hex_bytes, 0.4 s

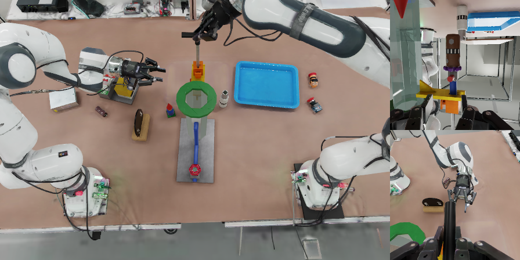R -1 616 577, -61 79 3, 5 0 100, 17. L -160 883 611, 98 0 -22, 22 0 98, 41. Camera 1120, -2 93 37, 100 2 0

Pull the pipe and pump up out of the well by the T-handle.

7FF7FC80080180C7E9510800800800800800800857
